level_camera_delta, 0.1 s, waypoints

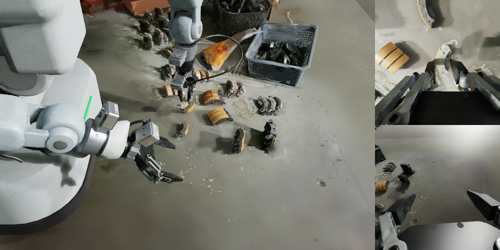R -20 669 559, 81 57 14, 17 1 -99, 101. L -9 843 1008, -1 100 0, -93 0 37, 27. Camera 906, 0 69 72, 100 0 0

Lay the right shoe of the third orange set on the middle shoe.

L503500510500505500478
